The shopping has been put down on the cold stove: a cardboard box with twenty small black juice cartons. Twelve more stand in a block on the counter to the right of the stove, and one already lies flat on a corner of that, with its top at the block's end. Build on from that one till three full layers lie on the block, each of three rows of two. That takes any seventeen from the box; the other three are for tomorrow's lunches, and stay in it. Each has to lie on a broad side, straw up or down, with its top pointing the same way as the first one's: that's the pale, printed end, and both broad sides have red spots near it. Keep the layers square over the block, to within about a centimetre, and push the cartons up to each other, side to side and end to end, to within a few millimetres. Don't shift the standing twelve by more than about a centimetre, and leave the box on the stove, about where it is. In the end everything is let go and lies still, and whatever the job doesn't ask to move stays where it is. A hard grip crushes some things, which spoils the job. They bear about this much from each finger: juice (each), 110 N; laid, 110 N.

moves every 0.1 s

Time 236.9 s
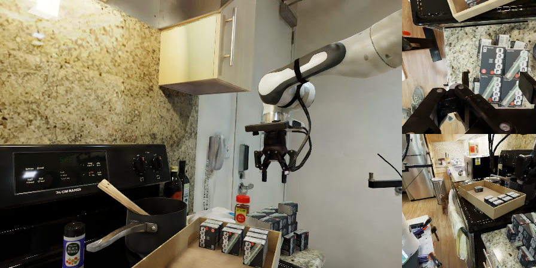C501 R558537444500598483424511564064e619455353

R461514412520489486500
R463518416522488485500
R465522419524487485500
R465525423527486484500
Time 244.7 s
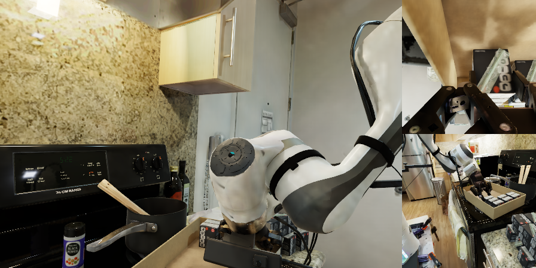C501 R536569400526570566407500537048e615453336

hold
hold
R491492494500501501490
R483483489501501502490
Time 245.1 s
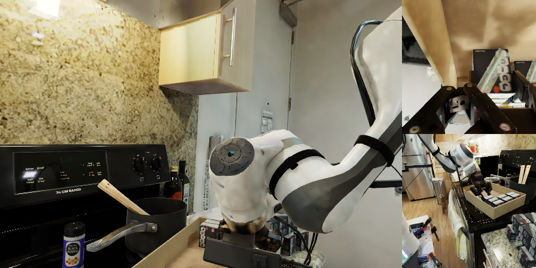C501 R535569399526570566407500537048e615453336

R483469487499501503490
R486457488498502503490
R492442495492504505490
R496429502487506507490
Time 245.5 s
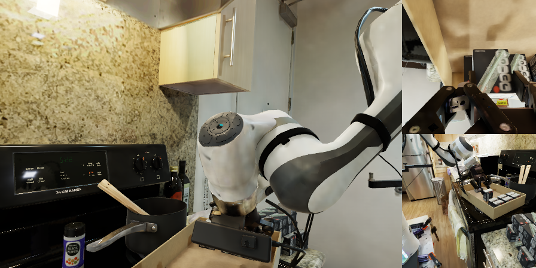C501 R529559395525575561408499539048e617452335

R504421522477509511490
R512418542469512514490
R522433565465514514490
R528450578466515514490
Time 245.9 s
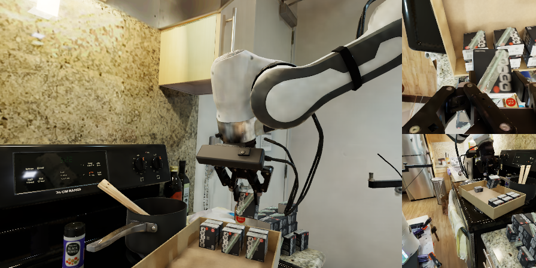C501 R532538406520593532413502550048e625451336

R531470584469515513490
R531482585472515512490
R529492584476514510490
R528496584479513509490
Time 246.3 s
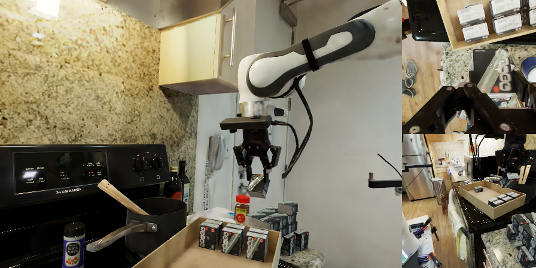C501 R544532430509600500421508560048e622452345

R528501583482512509490
R529503582484511509490
R530506580486510509490
R532509579487510509490
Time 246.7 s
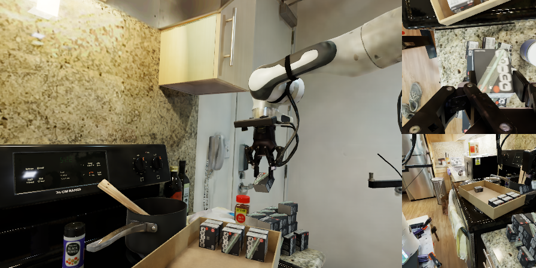C501 R553534452498598483426510567048e613459359

R530511573488509508490
R529513568489508508490
R525515558491506507490
R522515551492505506490
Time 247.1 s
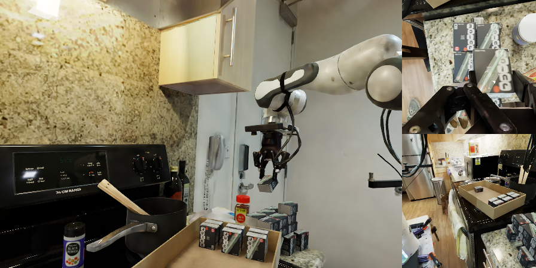C501 R561539470487595472430511570048e609469376

R519515540493504504490
R516514533493503503490
R513513525494502502490
R511511519495502502490
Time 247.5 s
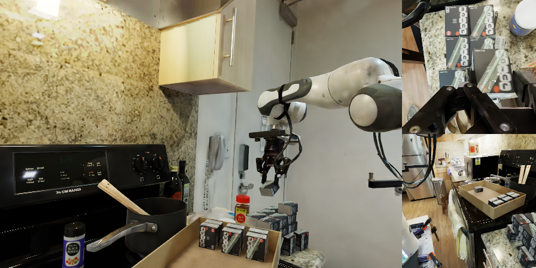C501 R565545478484593467430513570048e608478386

R508506514497502501490
R507500509498503501490
R506496506498503501490
R506494504498503501490
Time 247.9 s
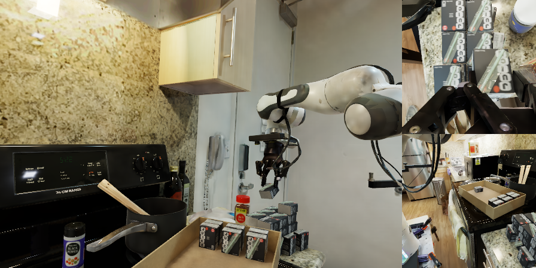C501 R565547480484592465430514570048e608482389

R506494503499503501490
R507495504499503500490
R506496503499503500490
R504498502499503500490
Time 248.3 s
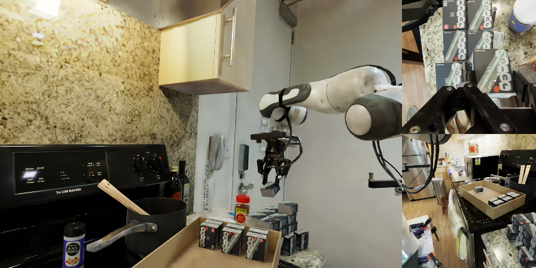C501 R567546481483592465430513570048e609482390

hold
hold
R498501499
R498500499
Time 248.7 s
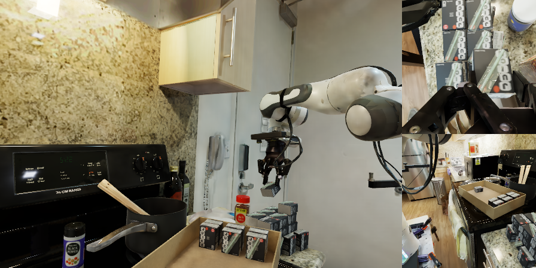C501 R567545481482592465431514571048e610482391

hold
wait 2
R502508498
R504515497
R505521495
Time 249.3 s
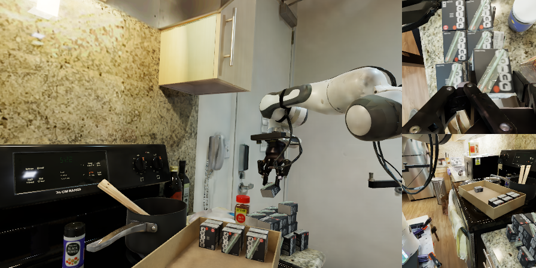C501 R567547481482592464432514572048e610482391

R507526494
R508524493
R509519492
R509512491
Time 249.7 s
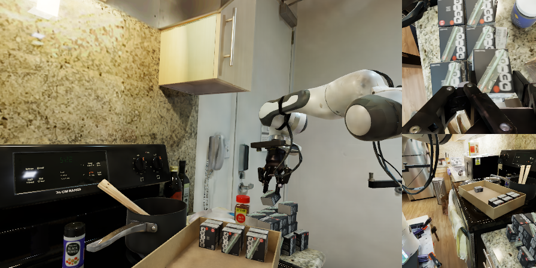C501 R567554481482591463433516572048e609482390

R509506491
R508502492
R508499493502498500490
R507499494502498500490
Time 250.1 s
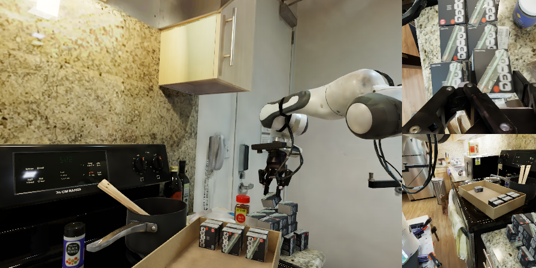C501 R568555480481591463433515572048e609481390

R507499494502498500490
R507500494502498500490
R507500494
R506503493
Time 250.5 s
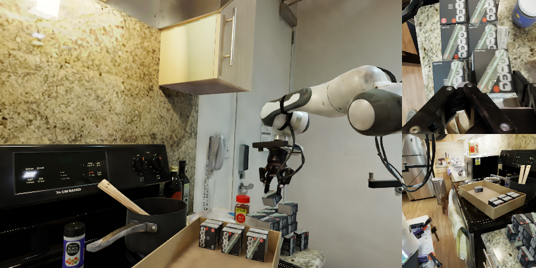C501 R569553480481592465432513572048e610479388

R505505494
R503507496
R502506498
R500503500
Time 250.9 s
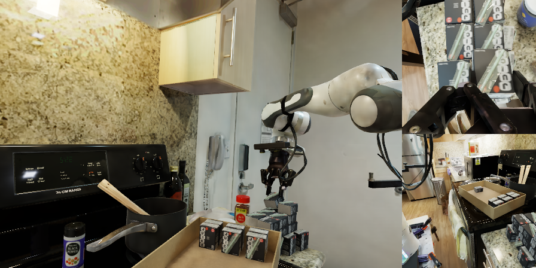C501 R570555478482592464431514571048e610478387

R500501502
R499499502
R499498502
R499498502
R499498502
R499499502
R499499502
R500500502
hold
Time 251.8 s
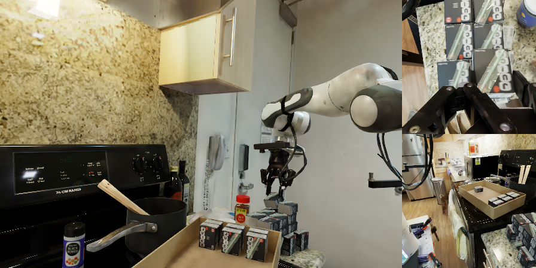C501 R570555478482592465431514571048e610478387

hold
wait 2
R500501501500500499516
R500501501500500499516
R500501501500500499516
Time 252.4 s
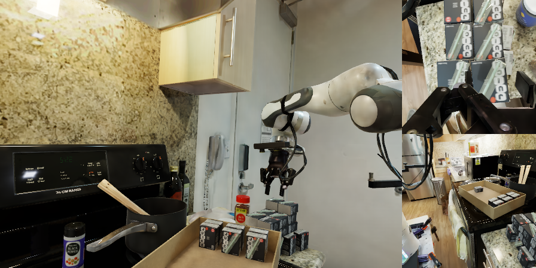C501 R570554479482592465431513571061e610478387

R500502500499500499507
R500503499
R500503499
R500502499
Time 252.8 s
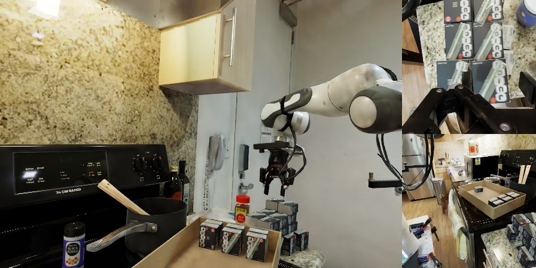C501 R570555479483592465431514571064e610478387

hold
hold
hold
hold
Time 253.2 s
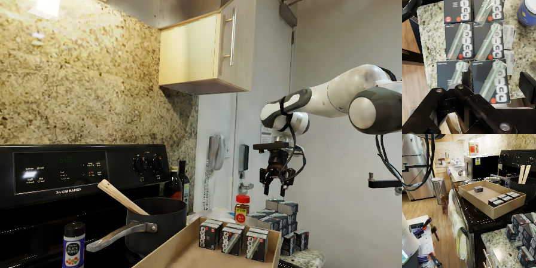C501 R569555479483592464431515571064e609479387

hold
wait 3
R502501498500500501514
R504501496500500501514
R505505495500500501511
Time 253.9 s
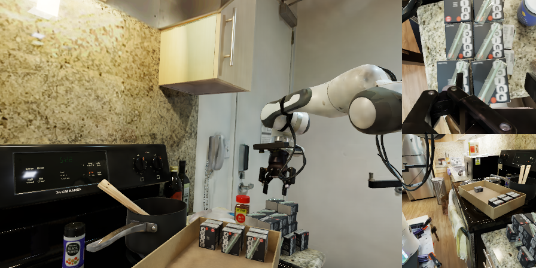C501 R570555479483592464432515571077e610479387

R506509493
R505512493
R504513493
R503511494
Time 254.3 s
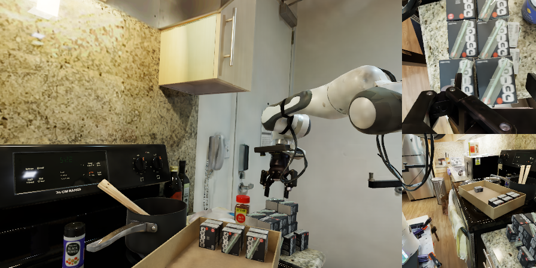C501 R571558478483591463432517572078e610479387

R503508494
R503504493502499502500
R504502492503498502500
R504500492503498502500
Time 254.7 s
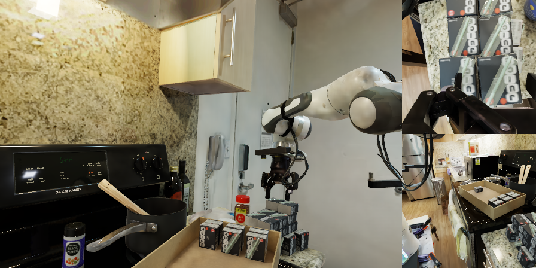C501 R572560477483591463433517572078e610478387

R504499491503498502500
R503498490502499502500
R503499490502499501500
R502499492502498501500
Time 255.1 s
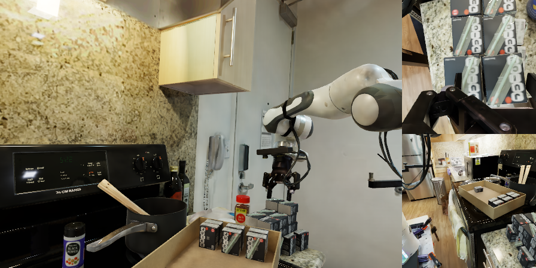C501 R573559476483591463433517572078e610477386

R501500493503498501500
R500500494503498502500
R500500494502499502500
R500500494502499502500
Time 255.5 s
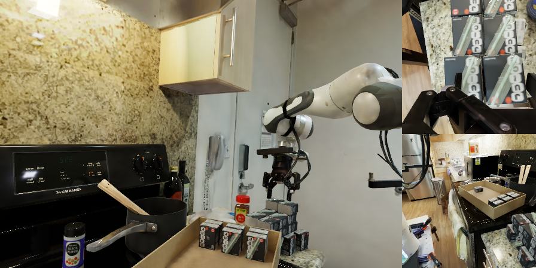C501 R573559476483592464432516572078e610477386

R501500493
R501501493
R501503494
R501504496
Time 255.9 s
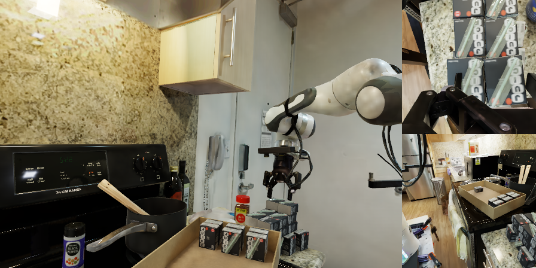C501 R573558475482592466431513572078e611474383

R501504497
R501503498
R501503498
R501503498
R501503498
R501503498
R501503498
R501503498
R500503498
R500503498
R500503499
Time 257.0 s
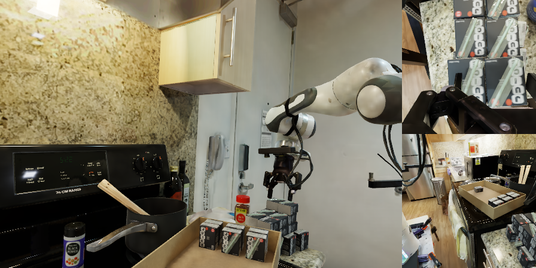C501 R574559475482592465432513572079e611474383

R500502499
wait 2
R497498505
R493496509500499499500
R492487510
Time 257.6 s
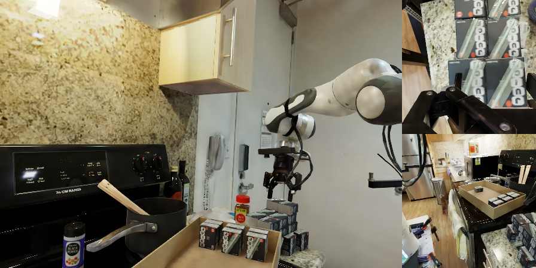C501 R573559474482592464431514571079e611474383

R492477511
R489466507503500497486
R487458503507500495486
R479455493513498489489
